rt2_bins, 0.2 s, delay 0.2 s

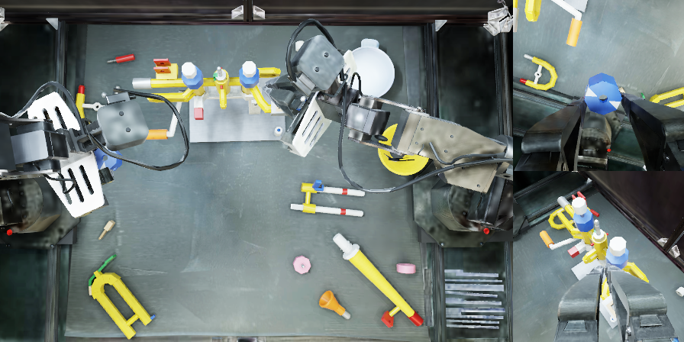R 169 -36 309, 41 73 -54, 84 -53 -7, 0. L 62 216 304, 6 -10 -99, -91 -40 -2, 35. Camera 1 -5 857, 8 -2 -100, 0 -100 2

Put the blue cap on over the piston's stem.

0 128 128 128 128 128 128 255 139 118 131 128 128 129 255
